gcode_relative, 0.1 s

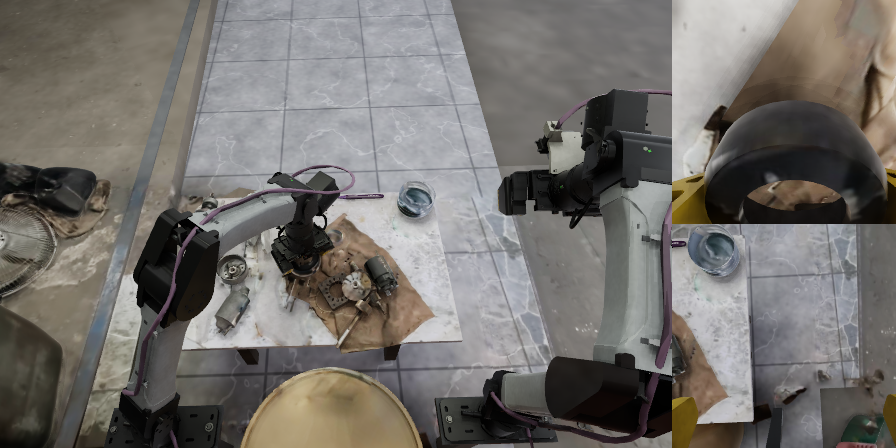R 279 -362 313, 47 -2 -88, -3 -100 0, 94. L 334 50 48, 4 1 -100, 48 -88 1, 70. Camera -122 -24 846, 57 0 -82, -3 -100 -2

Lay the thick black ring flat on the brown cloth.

T2 G91 G1 X-0.1 Y0.0 Z-3.7 A0.0 B0.0 C0.0 S28.6
